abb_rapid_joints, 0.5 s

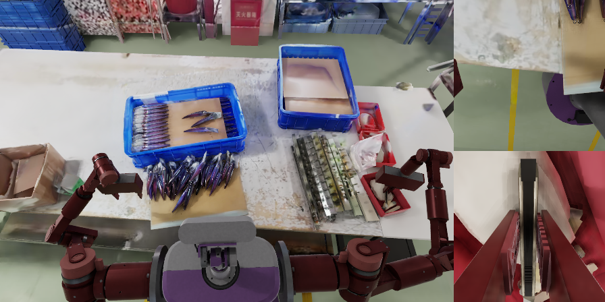R joints 152 -13 -135 -68 77 103 7, 411 -770 40, 0 -1 -100, -33 -94 1, 11. L joints 38 56 -55 -115 -70 128 -59, 384 398 146, 2 -1 -100, 0 -100 1, 92. Camera -144 -26 1221, 57 0 -82, -3 -100 -2
T_ROB_R: MoveAbsJ [152.0,-13.3,-135.5,-68.4,77.3,103.1,6.8], vmax, fine, tool0;
T_ROB_R: g_MoveTo 10.5;
T_ROB_L: MoveAbsJ [37.6,56.2,-55.0,-115.3,-69.5,127.7,-59.0], vmax, fine, tool0;
T_ROB_L: g_MoveTo 92.0;

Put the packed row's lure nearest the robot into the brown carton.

T_ROB_R: MoveAbsJ [149.0,-14.5,-131.3,-67.8,75.4,103.9,6.3], vmax, fine, tool0;
T_ROB_R: g_MoveTo 23.7;
